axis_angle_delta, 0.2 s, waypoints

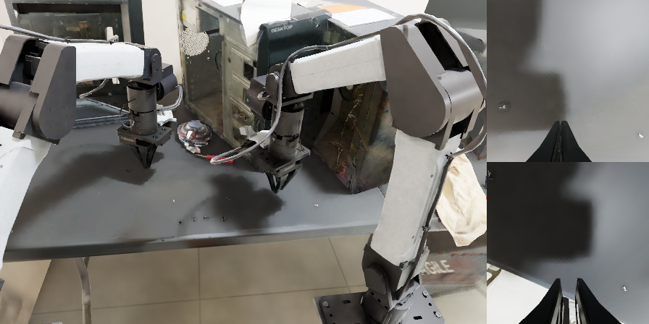R 267 -184 68, -2 -2 -100, 51 -86 0, 14. L 394 99 43, -7 4 -100, -44 -90 -1, 2. Camera -259 -1 553, 77 -15 -62, -14 -99 7

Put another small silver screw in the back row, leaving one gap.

right position: -1.0 -5.8 0.6; rotation: 0.06 -0.08 1.00 12.5; gripper: 1.3
left position: -5.4 -5.5 2.6; rotation: -0.07 -0.21 0.97 15.8; gripper: 0.0
